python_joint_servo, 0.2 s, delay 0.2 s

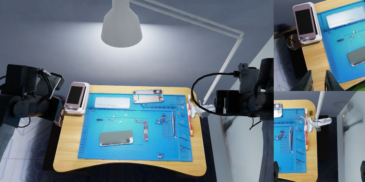R joints -13 77 97 -83 -5 -11, 279 -317 298, 46 -1 -89, -1 -100 0, 98. L joints -4 72 80 -71 6 10, 280 233 245, 44 -13 -89, -27 -96 0, 18. Camera -3 -34 864, 49 1 -87, 3 -100 0
right.servo_j([-0.221, 1.351, 1.698, -1.449, -0.090, -0.188])
right.gripper.move(0.098)
left.servo_j([-0.070, 1.257, 1.389, -1.234, 0.097, 0.177])
left.gripper.move(0.018)

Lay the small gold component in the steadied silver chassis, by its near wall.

left.servo_j([-0.209, 1.260, 1.237, -1.054, 0.103, 0.185])
